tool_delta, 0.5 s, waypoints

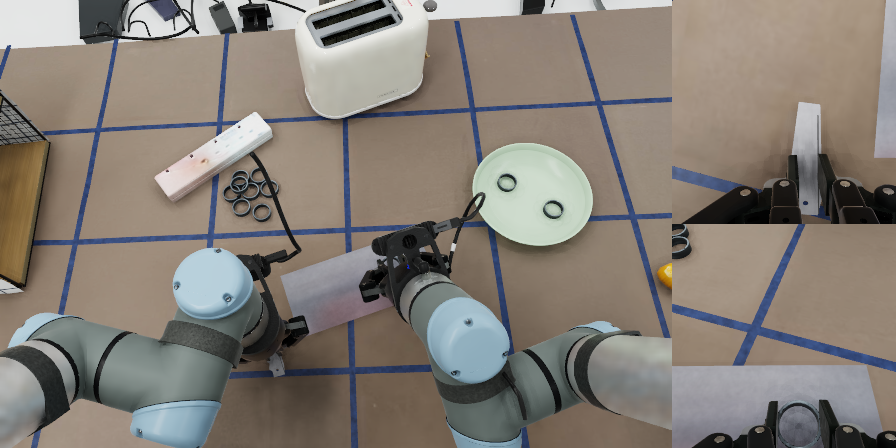R 42 772 291, -19 79 58, 95 0 32, 31. L -146 799 162, 0 100 0, 95 0 32, 17. Camera 813, -5 90 42, 100 6 0

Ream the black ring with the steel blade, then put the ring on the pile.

R502498496500496501469 L496514472497511504483
